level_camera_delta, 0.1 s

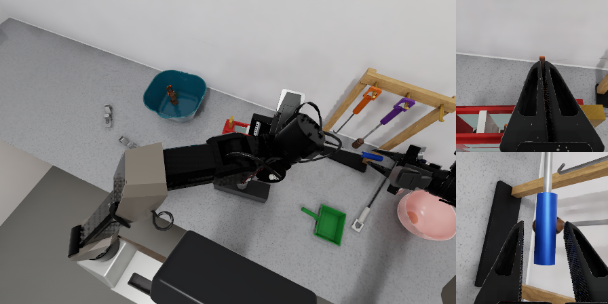R 392 526 230, -54 51 67, 19 -70 69, 33. L 129 420 299, 27 33 90, 96 0 -29, 4. Camera 727, 0 91 42, 100 0 0

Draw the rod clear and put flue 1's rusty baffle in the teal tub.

R503494493500499501501 L483489516504503503496
